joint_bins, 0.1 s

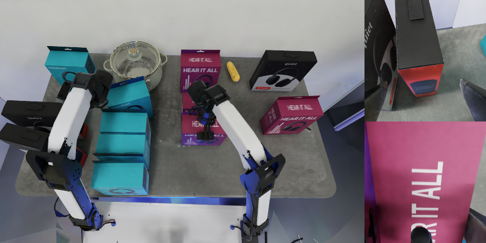R joints 33 116 119 -88 5 120, 350 -100 185, 10 -2 -100, -99 -3 -10, 78. L joints -7 109 108 -89 -48 -91, 370 386 238, 7 73 -67, 99 -11 -2, 87. Camera -9 -2 945, 44 -2 -90, 3 -100 4

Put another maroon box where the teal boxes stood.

127 131 129 128 126 127 109 128 128 128 128 128 128 254
